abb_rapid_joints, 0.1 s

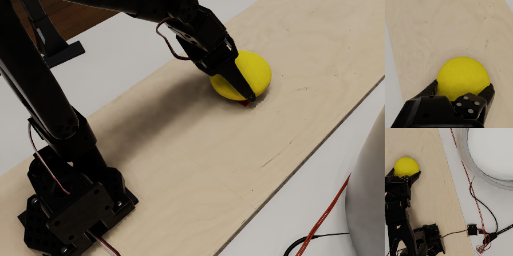R joints 90 1 37 20 -110, 251 -5 25, 54 0 -84, -33 -92 -21, 66. Camera -3 -244 312, 39 53 -76, 71 -69 -11
MoveAbsJ [90.0,0.6,36.8,20.2,-110.1], vmax, fine, tool0;
g_MoveTo 66.3;

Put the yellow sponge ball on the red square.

MoveAbsJ [91.2,4.5,35.5,16.3,-110.0], vmax, fine, tool0;
g_MoveTo 56.0;
